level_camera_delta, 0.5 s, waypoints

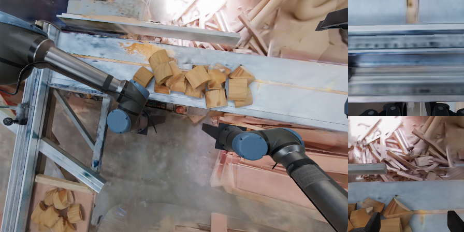R 403 349 236, 7 89 45, 98 1 -17, 88. L -1001 703 476, 0 100 1, -17 1 -99, 31. Camera 857, -9 100 1, 100 9 0

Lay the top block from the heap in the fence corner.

L561499491500500500501
